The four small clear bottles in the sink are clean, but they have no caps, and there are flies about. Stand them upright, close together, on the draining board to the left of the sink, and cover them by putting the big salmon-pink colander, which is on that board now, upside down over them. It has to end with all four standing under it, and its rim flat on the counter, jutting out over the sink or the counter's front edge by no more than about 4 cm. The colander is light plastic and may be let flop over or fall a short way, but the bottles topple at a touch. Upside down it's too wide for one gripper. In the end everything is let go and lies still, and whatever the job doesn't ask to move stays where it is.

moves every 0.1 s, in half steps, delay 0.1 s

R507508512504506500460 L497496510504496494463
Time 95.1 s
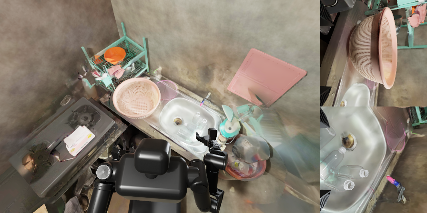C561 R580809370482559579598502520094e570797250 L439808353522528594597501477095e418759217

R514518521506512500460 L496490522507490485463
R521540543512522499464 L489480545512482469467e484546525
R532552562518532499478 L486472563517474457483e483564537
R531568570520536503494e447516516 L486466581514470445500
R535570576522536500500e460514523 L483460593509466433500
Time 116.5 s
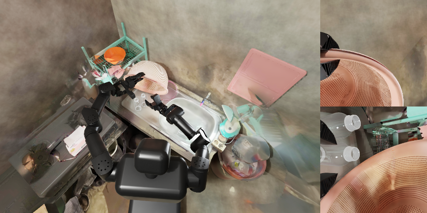C561 R478812440443547568576498565049e565777334 L470759465579499561501600501011e402743353

R608552462476494468500
R610556462476494468500
R610558462476492468500
R612558462476492468500
R614558464475494466500
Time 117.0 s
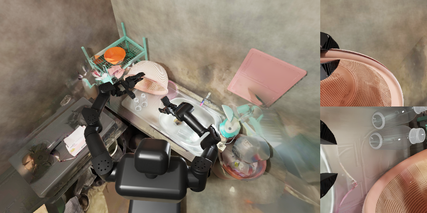C561 R506828429457576549570493571049e579769334 L470759465579499561501600501011e402743353

R616562462474492468500
R616562462472490470500e513474509
R620562463472492468500e505476510
R613562460470492470500
R614558464472492472500
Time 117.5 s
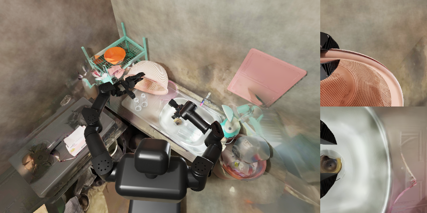C561 R535845418478595524561494579049e583761337 L470759465579499561501600501011e402743353

R612556466474492472500
R592548471478492475500
R575538477482494479500
R553526484489496485500
R535518489493498490500
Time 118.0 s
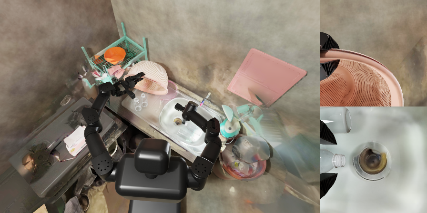C561 R558857410497600503554499584049e580757340 L470759465579499561501600501011e402743353

R516506497
R506500502
hold
hold
hold
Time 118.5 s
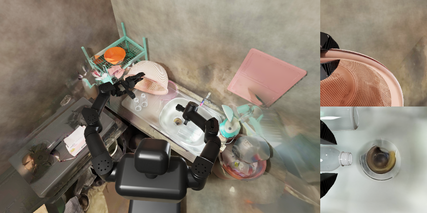C561 R561859409500600500554500584049e579758341 L470759465579499561501600501011e402743353

R500514500
R500530500
R500558496
R500574498498498500500
R500568494
R504556494
